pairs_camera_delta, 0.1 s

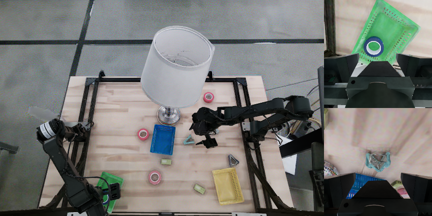R 168 146 1022, -55 53 65, 34 85 -41, 79. L -265 383 869, 0 41 91, 98 -18 8, 78. Camera 1052, -1 -42 -91

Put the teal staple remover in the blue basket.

R: position x=-1 y=+5 z=+8 rotation rx=+0.0 ry=+1.2 rz=-2.2 | L: grip=+1
